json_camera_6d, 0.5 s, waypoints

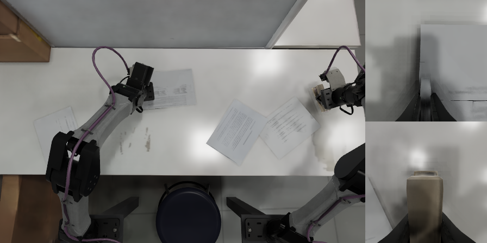R 517 -90 859, -7 -6 100, 96 -29 4, 22. L -159 -120 890, -7 -22 97, 99 -11 4, 8. Camera 871, 0 -19 -98
{"right": {"position": [0.517, -0.090, 0.859], "rotation": [-0.283, -0.956, -0.079, 0.957, -0.287, 0.045], "gripper": 0.022}, "left": {"position": [-0.159, -0.120, 0.890], "rotation": [-0.099, -0.969, -0.227, 0.993, -0.112, 0.044], "gripper": 0.008}}

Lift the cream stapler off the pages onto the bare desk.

{"right": {"position": [0.543, -0.098, 0.872], "rotation": [-0.294, -0.952, -0.081, 0.952, -0.299, 0.063], "gripper": 0.000}, "left": {"position": [-0.151, -0.156, 0.894], "rotation": [-0.015, -0.965, -0.260, 1.000, -0.020, 0.016], "gripper": 0.000}}
